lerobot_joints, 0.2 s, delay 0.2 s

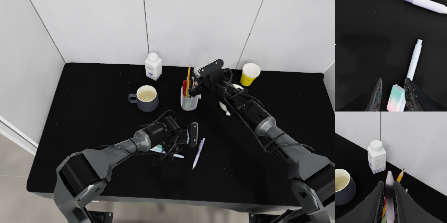R joints 30 96 -80 -7 14 0, 451 -43 251, 78 46 -43, 54 -84 8, 9. L joints -50 102 -75 8 56 39, 271 34 72, 18 -9 -98, -98 3 -18, 25. Camera -48 51 900, 48 0 -88, 2 -100 1
{"right_j1.pos": 30.0, "right_j2.pos": 96.5, "right_j3.pos": -80.1, "right_j4.pos": -6.5, "right_j5.pos": 13.8, "right_j6.pos": 0.2, "right_grip.pos": 9, "left_j1.pos": -49.6, "left_j2.pos": 101.7, "left_j3.pos": -74.6, "left_j4.pos": 8.4, "left_j5.pos": 55.9, "left_j6.pos": 39.4, "left_grip.pos": 26}

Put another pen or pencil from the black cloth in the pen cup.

{"right_j1.pos": 28.1, "right_j2.pos": 99.6, "right_j3.pos": -78.7, "right_j4.pos": -6.5, "right_j5.pos": 4.5, "right_j6.pos": 7.5, "right_grip.pos": 0, "left_j1.pos": -53.0, "left_j2.pos": 106.7, "left_j3.pos": -79.7, "left_j4.pos": 9.3, "left_j5.pos": 63.8, "left_j6.pos": 44.1, "left_grip.pos": 26}
